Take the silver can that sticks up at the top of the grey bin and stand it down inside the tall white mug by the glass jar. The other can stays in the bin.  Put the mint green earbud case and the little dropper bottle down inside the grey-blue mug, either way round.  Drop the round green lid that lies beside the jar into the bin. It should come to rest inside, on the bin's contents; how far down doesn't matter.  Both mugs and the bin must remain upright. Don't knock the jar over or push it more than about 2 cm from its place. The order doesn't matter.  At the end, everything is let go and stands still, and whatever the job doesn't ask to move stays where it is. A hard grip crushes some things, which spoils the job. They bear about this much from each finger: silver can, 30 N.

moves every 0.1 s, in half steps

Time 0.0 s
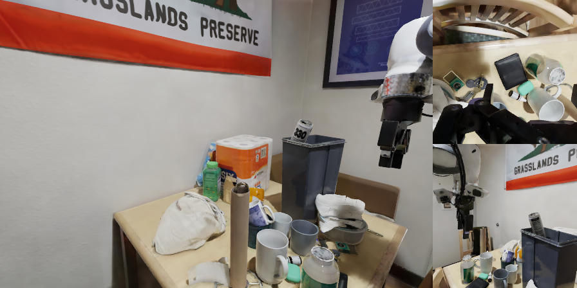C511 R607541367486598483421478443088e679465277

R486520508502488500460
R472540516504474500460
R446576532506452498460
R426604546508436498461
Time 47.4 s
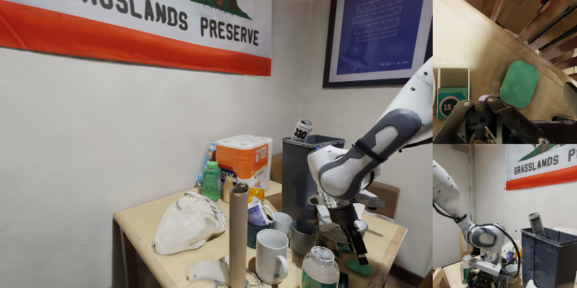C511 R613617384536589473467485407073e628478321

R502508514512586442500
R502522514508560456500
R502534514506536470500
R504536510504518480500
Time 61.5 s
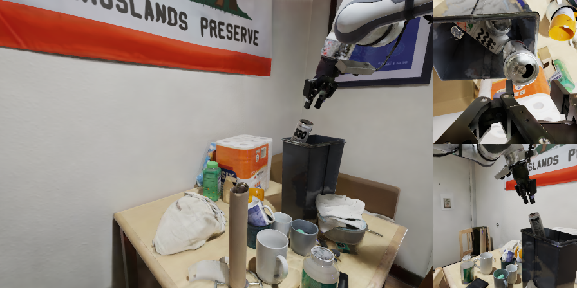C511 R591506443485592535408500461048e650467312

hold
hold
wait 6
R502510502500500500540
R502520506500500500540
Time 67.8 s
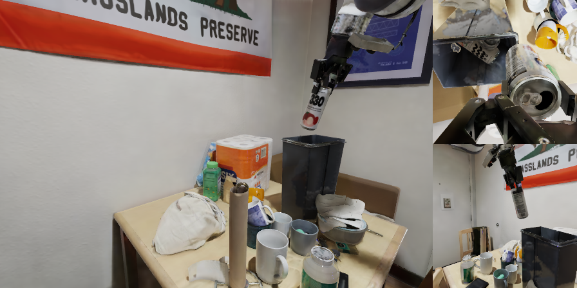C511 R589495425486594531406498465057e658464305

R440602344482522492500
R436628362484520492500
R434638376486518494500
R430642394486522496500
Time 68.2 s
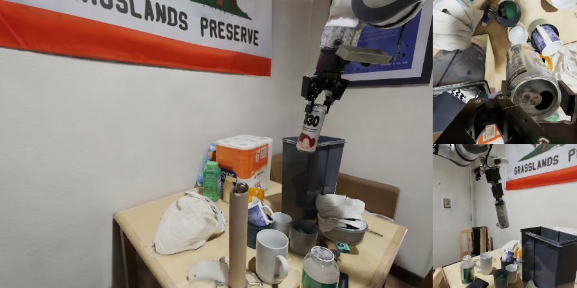C511 R576511405491597522404498473057e660463301

R426644406486524496500
R422646418484528496500
R414648426480528496500
R406652436480530496500
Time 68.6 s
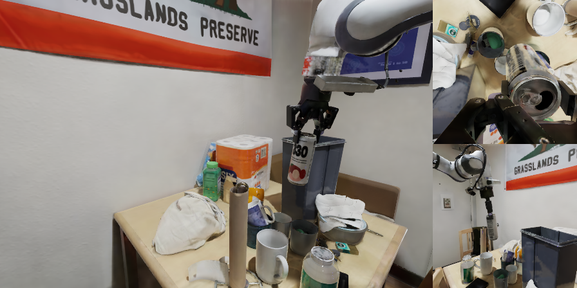C511 R564532392495599513401498484057e655464302

R402654442480530494500
R404650450482528494500
R406642454484526494500
R422616466488522496500
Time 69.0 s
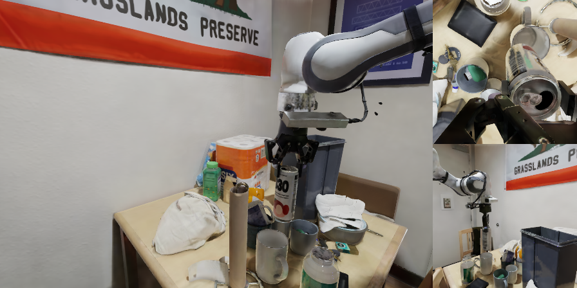C511 R550554383499600503400499495057e643467305

R436588476490518496500
R458550490496514498500
R476522498498510500500
R488504502500508500500
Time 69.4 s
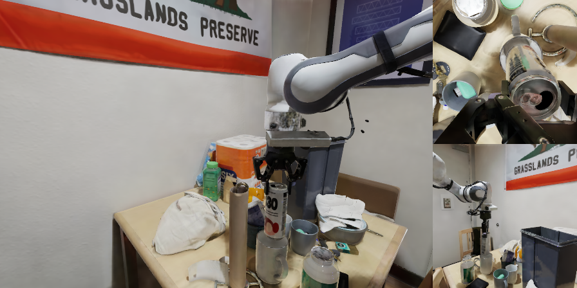C511 R544562381500600499400500499057e636469308

R494498500502506500500
R496498500502506500500
R498502498502506498500
hold
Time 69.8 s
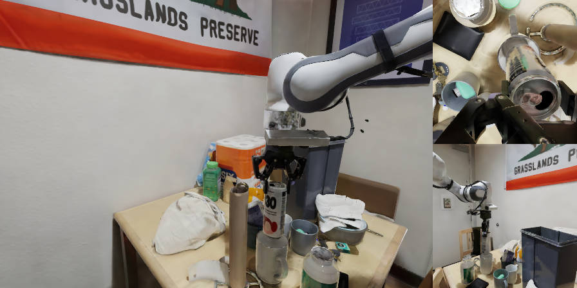C511 R544562381500600499400500501057e636469308

hold
hold
R502502502
R504502506
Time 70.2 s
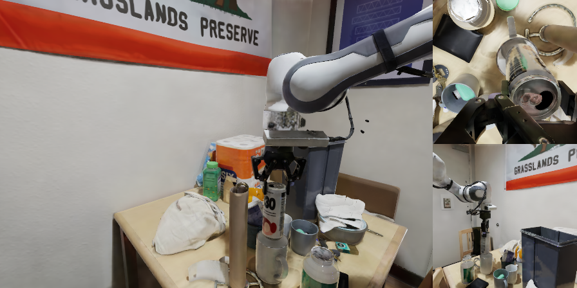C511 R543562380500600499400500502057e635469307

R504500506
R504500506
hold
hold
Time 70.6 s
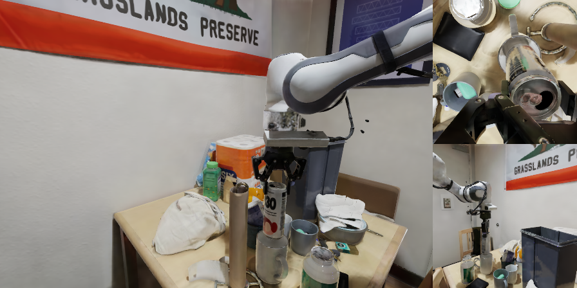C511 R544562381500600500400500502057e635470308

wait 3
R496516502
R494530502
R494552504
R492568504
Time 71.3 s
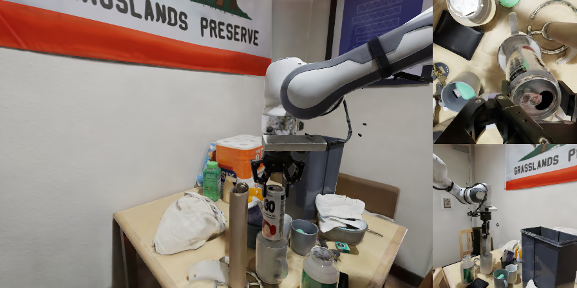C511 R543566382501600501400501502057e633470308

R496580500
R498588498
R500590494
R500590492496500506500
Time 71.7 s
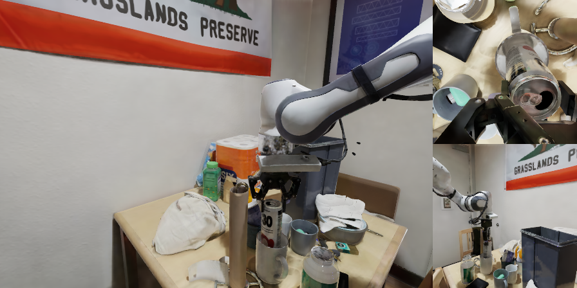C511 R543578383503600502400503502057e629473310

R500584490496500506500
R500580488494500506500
R502566486494498506500
R504554484494498506500
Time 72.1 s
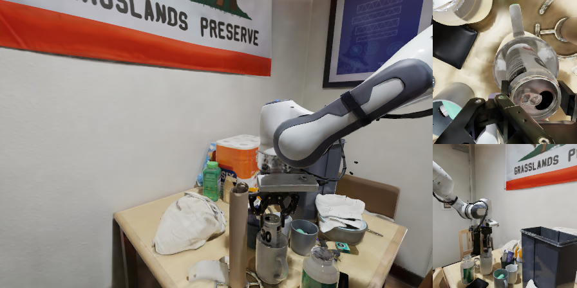C511 R543590383503600502400503503057e625475311

R506542484494498506500
R506534484496498506500
R504522484496498506500
R502512486494498506500
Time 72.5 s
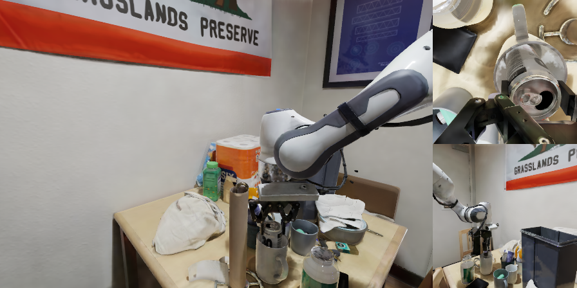C511 R544594382503600502400503503057e624476312

R502506486494498506500
R500504488494498506500
R500504488494498506500
R500504488494498506500
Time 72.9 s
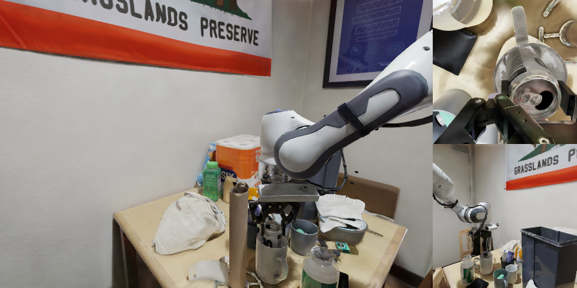C511 R543594382503600501400503503057e624476312

R502502490496498506500
R504502492
R504502492
R504502490
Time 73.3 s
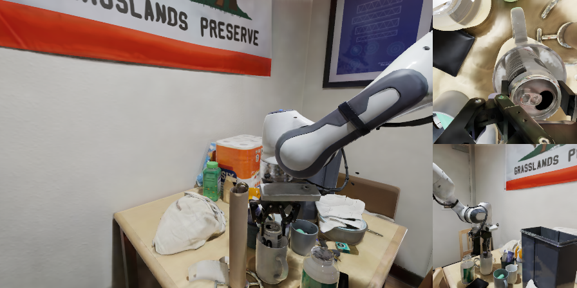C511 R543595382500600500400500502057e625476312

R504502492
R502502494
hold
hold
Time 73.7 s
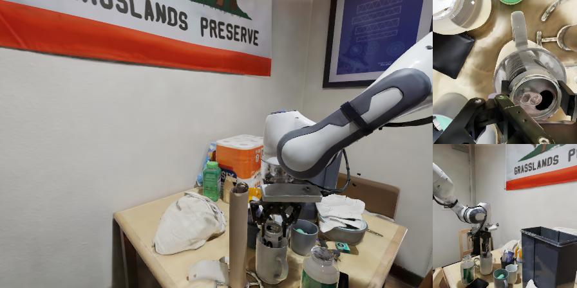C511 R544595381500600500400500502057e625475312

hold
hold
R502500500500500498531
R502500500500500498531
R502500502500500500529
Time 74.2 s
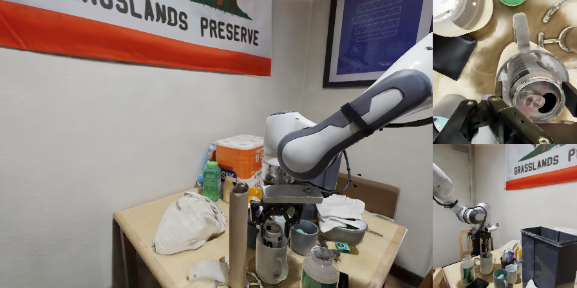C511 R544596380500600499400500502073e625475312

R498496504500500500519
R494492506502500500510
R494492506
R494492506
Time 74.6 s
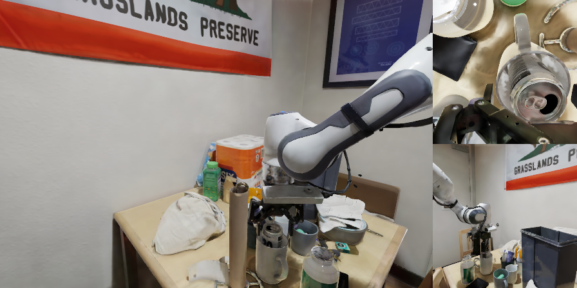C511 R544596380500600499400500502088e625475312

R496494506
R498496504
R500498504
hold
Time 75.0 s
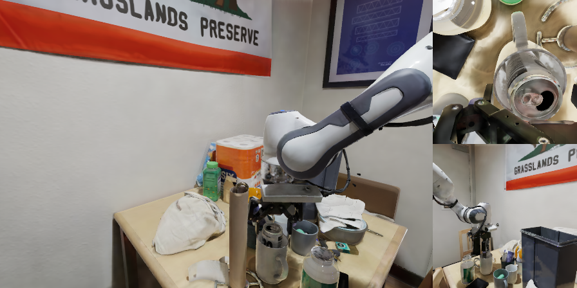C511 R544595381500600500400500502088e626475312

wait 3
R502480502
R502460500
R510430490500504498500
R520404478500510498500
R554406436504530498500
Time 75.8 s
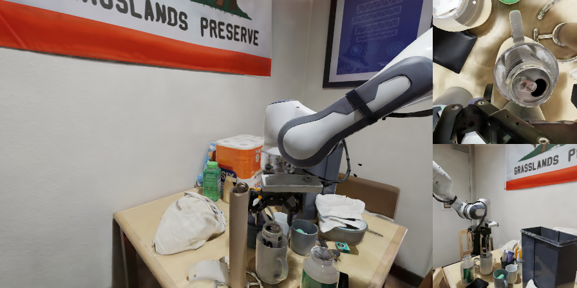C511 R544587381500600501400500504088e629473310

R582416400506546496500
R578444356508564496500
R564466326510574496500
R518506324510576498500
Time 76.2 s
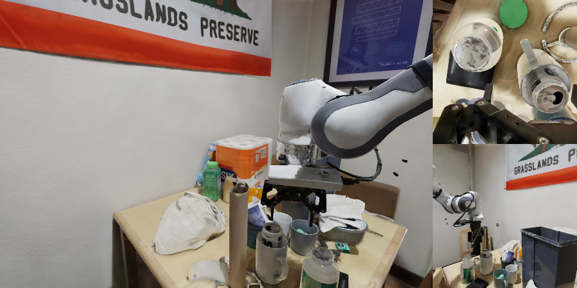C511 R550578364503600506406501534088e641467303

R478538336510574498500
R470592384508556498500
R470636430506538498500
R486662476504522500500
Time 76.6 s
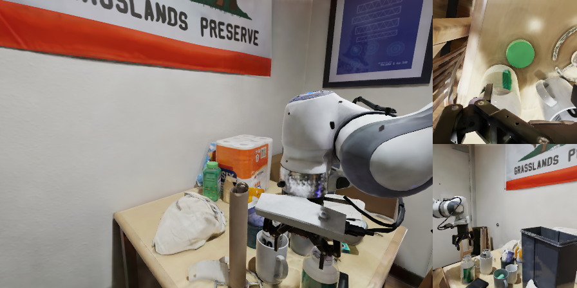C511 R547588345506600508418501557088e640466299

R496672504504512500500
R500646512502506500500
R502616514
R500570510
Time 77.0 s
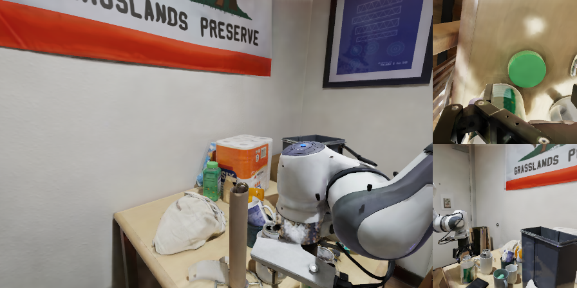C511 R547609346508599509419501559088e629471302

R496534506
R496512502
R494502502
R494502500
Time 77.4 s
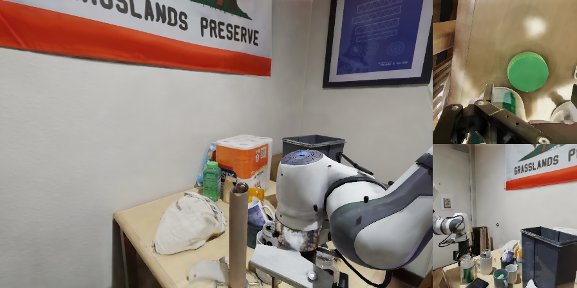C511 R547611346508599509419501559088e626472302

R496502500
R496502500
R498504498
R498504496
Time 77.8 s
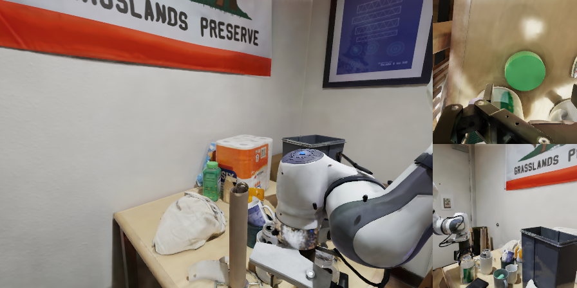C511 R547611347507599509420500560088e626472303

R500504494
R500504496
R502504496
hold
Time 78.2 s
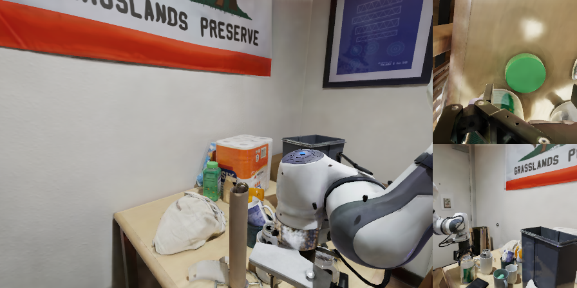C511 R547611346507599508420500560088e626472303

hold
hold
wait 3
R500520506
R502540512
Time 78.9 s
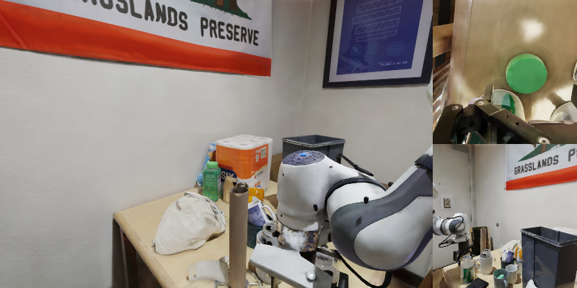C511 R547612346506599508420500560088e626473303

R504558512
R504568510
R500562508
R498550504
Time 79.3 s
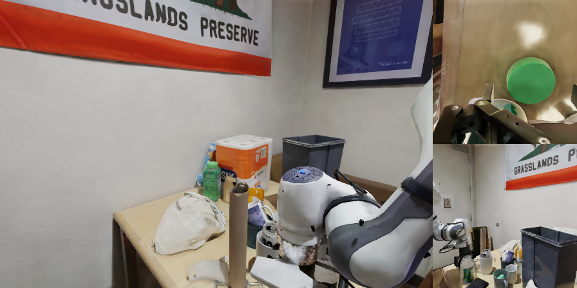C511 R548621348507599508421500561088e621476305

R496540504
R494532504
R494520504
R492510504
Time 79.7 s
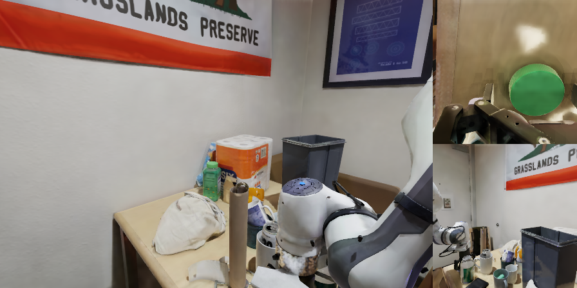C511 R549626347507599508421500561088e618478305

R492502504
R490498506
R490498506
R492498506
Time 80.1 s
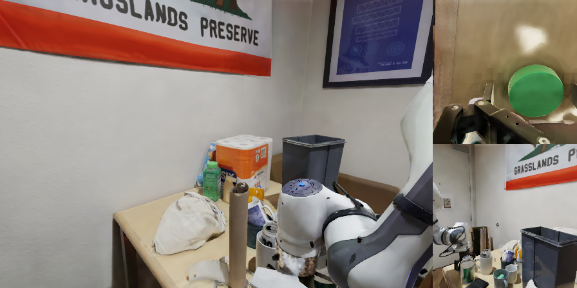C511 R548626348506599509421500561088e617479306

R494498504
hold
hold
hold
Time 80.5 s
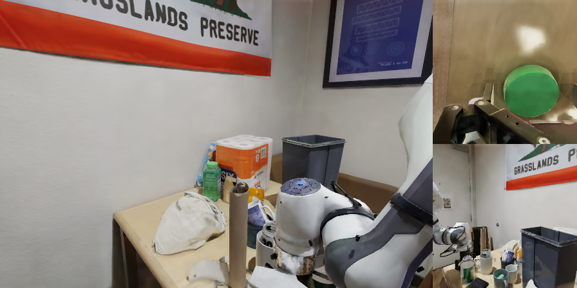C511 R547626348506599509420500560088e617479306

hold
hold
hold
hold
R502498498500502498460
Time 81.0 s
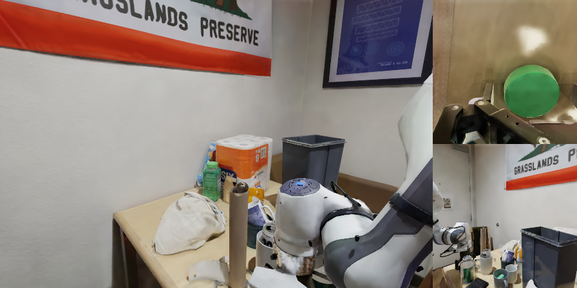C511 R547627348506599508420500560086e617479306

R502498498500502498460
R500498500500502500460
R500500500500502500460
R500500498500502500460
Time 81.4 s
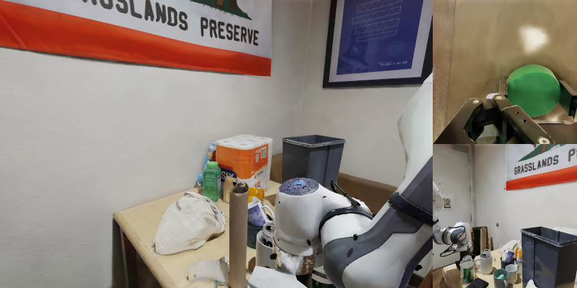C511 R547626348507599508420501560060e617479306

R500500498502502500460
R500500500502500500460
R500500500502500500460
hold
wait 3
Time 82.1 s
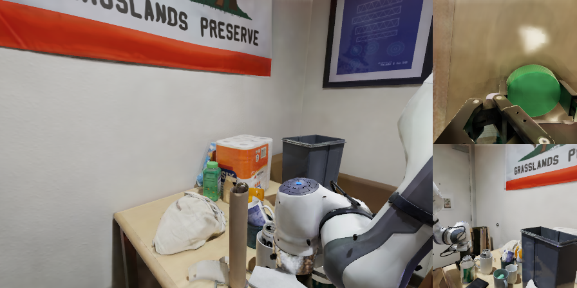C511 R547626348507599508420500561060e617479306

hold
hold
hold
R502500502
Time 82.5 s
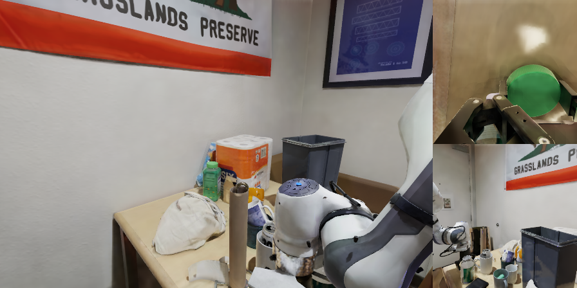C511 R547626348507599509420500560060e617479305

R504500504
R504500502
R502484502
R502468500
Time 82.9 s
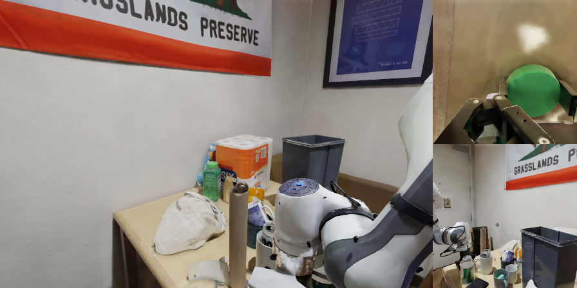C511 R547626348507599509420500560060e617479305

R500438496
R500410494
R500364492
R500332490
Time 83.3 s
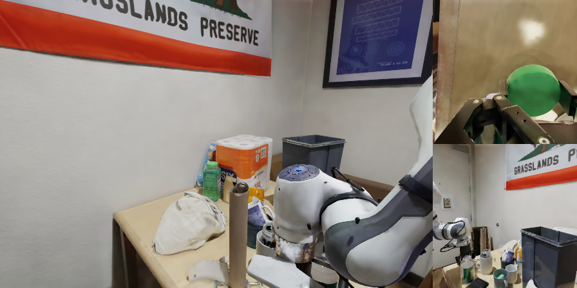C511 R546616348507599510420500560060e623475304

R502308490
R506298488
R514300502
R520306514
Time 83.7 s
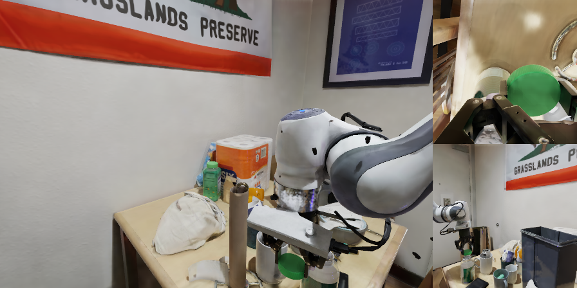C511 R546589349507599510421499561060e638467300

R530320544500488500490
R538332566502474500490
R550354594504460498490
R558368612506454498490
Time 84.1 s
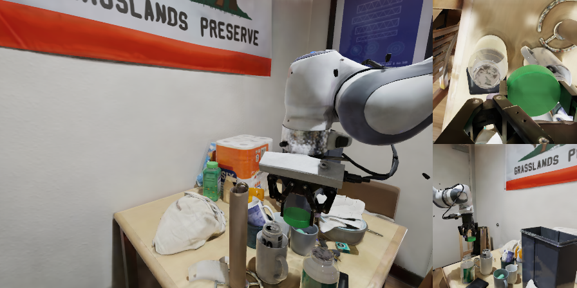C511 R550565359505599513415498552060e649464299

R564382624506452496490
R564388628506452496490
R564394630508450496490
R562396632508448498490
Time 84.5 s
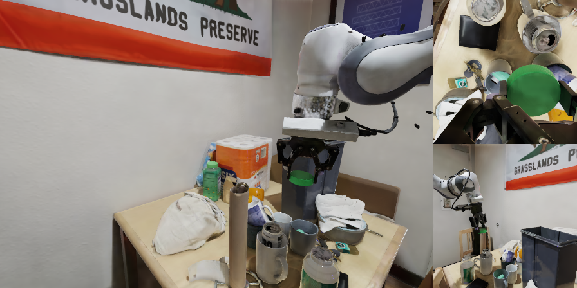C511 R559549380503598519406496533060e655463300

R564402634508448496490
R564408636508448496490
R566416640508448496490
R564424644508448496490
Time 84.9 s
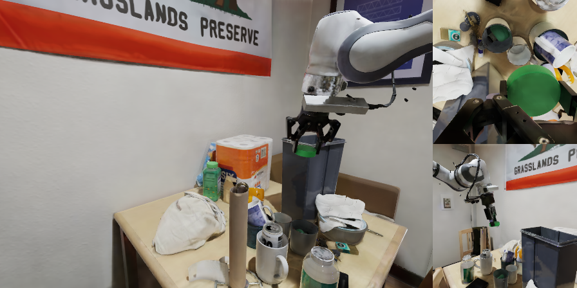C511 R570536401498597525401496510060e658463302

R562436650506450496490
R554446656506450498490
R548460662506450498490
R544470670508450498490
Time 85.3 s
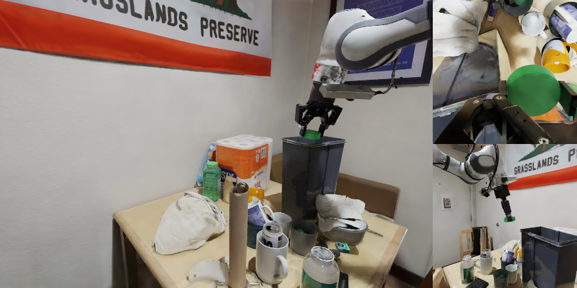C511 R583528422494596527401497488060e655464306

R544476676510450498490
R544480680512448498490
R540504672512450500490
R536530664512454500490
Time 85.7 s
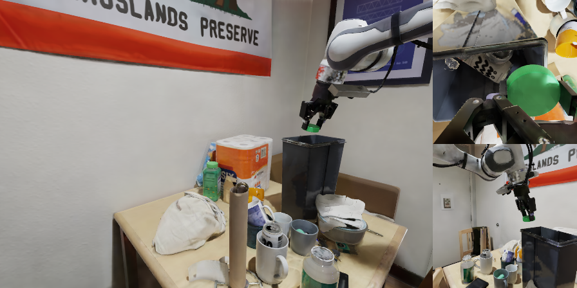C511 R593526445488595529406498466060e648468315

R516558620508466500490
R500574582506478498490
R484554546506486500490
R478526526504490502490
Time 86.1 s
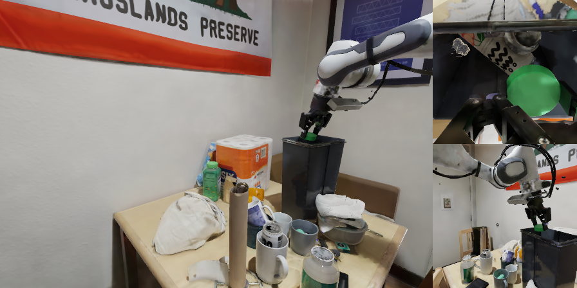C511 R596537456488595529409502458060e642472322

R480502516504490504490
R484490510504492506490
R486488510504492506490
R486490508502492506490
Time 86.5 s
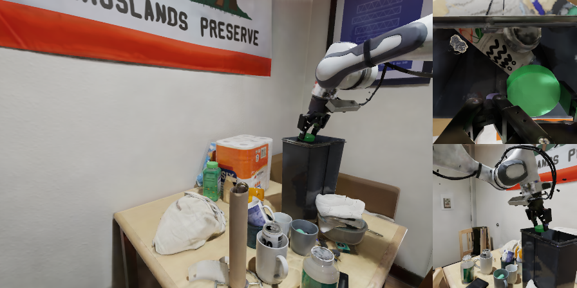C511 R595537457488594530410502457060e641473323

R490494506502494506490
R494496506
R498500504
hold
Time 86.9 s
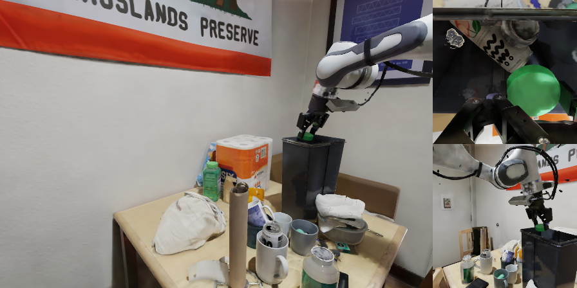C511 R594536458485594531411500455060e642473323

hold
hold
hold
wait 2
R500500500500500500528
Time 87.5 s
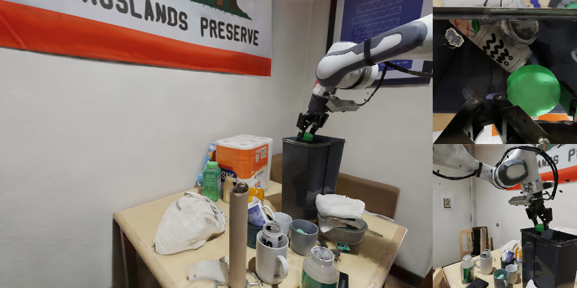C511 R594536458485594531411500455060e642473323

R500500500500500500528
R500500500500500500528
R500500500500500500521
R500500500500500500511
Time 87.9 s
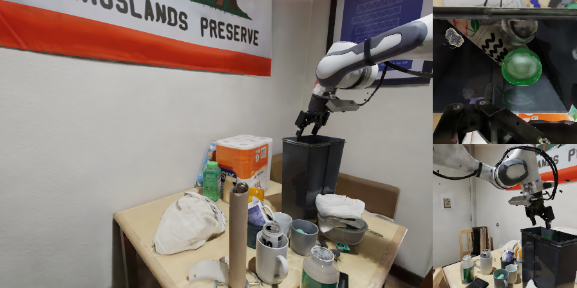C511 R594536458485594531411500455087e642473323

hold
hold
hold
hold
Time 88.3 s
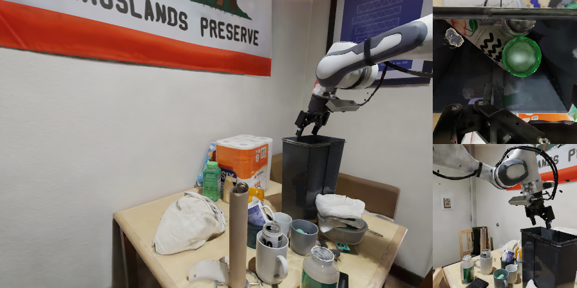C511 R594536458485594531411500455088e642473323

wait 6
R500478498
R502458496
R506432486
R512416472
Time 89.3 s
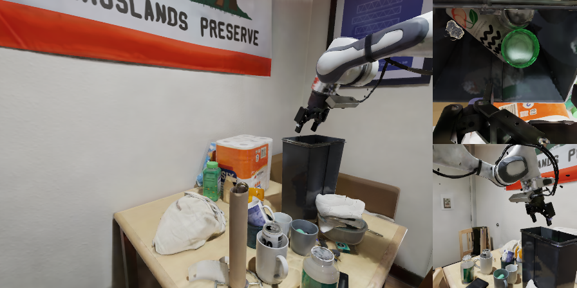C511 R593531458483593532411500454088e642472323

R522412452
R532412438494502496500
R528440444494502496500
R520466454494504496500
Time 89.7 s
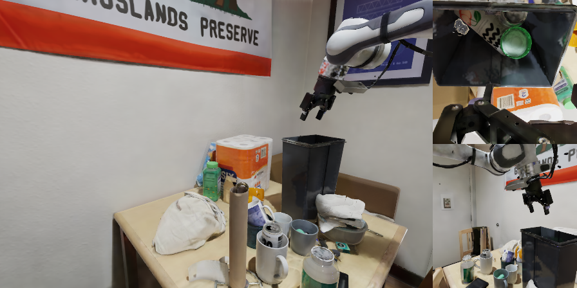C511 R595519454482593532412499453088e646470320

R514490468496504496500
R510504476496504494500
R510510478496504494500
R510508480496506494500
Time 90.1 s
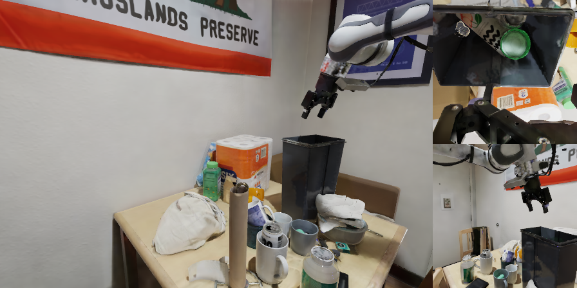C511 R596519452483593532411500454088e647469318

R508504480496504496500
R506500484
R506496490
R506496496
